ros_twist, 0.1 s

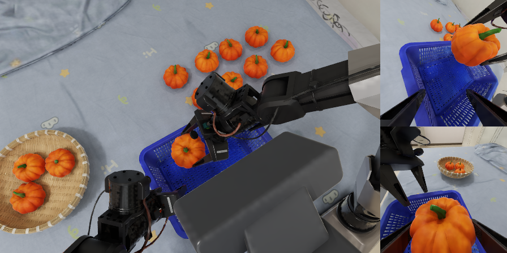R 315 -46 186, 16 60 -79, 97 -24 2, 74. L 264 45 151, 20 -59 -78, -46 -76 45, 62. Camera 176 46 747, 31 -20 -93, -54 -84 0

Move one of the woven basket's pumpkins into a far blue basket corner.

right_twist: {linear: {x: 0.007, y: 0.036, z: -0.006}, angular: {x: 0.14, y: -0.04, z: -0.75}}
right_gripper: {position: 0.033}
left_twist: {linear: {x: -0.029, y: 0.058, z: -0.052}, angular: {x: -0.02, y: 0.39, z: 0.58}}
left_gripper: {position: 0.058}
